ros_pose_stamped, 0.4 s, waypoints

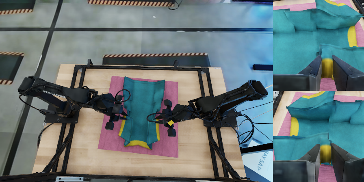R -88 -78 228, -4 75 -66, 100 6 0, 12. L -72 84 225, -15 -73 -67, -98 21 -1, 12. Camera -304 27 1034, 43 0 -90, 2 -100 0
right_pose: {position: {x: -0.0882, y: -0.0778, z: 0.2280}, orientation: {x: -0.626, y: -0.662, z: -0.283, w: 0.300}}
right_gripper: {position: 0.0117}
left_pose: {position: {x: -0.0723, y: 0.0845, z: 0.2250}, orientation: {x: 0.573, y: -0.712, z: 0.257, w: 0.314}}
left_gripper: {position: 0.0118}

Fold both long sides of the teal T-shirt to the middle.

right_pose: {position: {x: -0.0868, y: -0.0578, z: 0.2154}, orientation: {x: -0.623, y: -0.662, z: -0.287, w: 0.303}}
right_gripper: {position: 0.0000}
left_pose: {position: {x: -0.0740, y: 0.0639, z: 0.2147}, orientation: {x: 0.572, y: -0.709, z: 0.263, w: 0.318}}
left_gripper: {position: 0.0000}
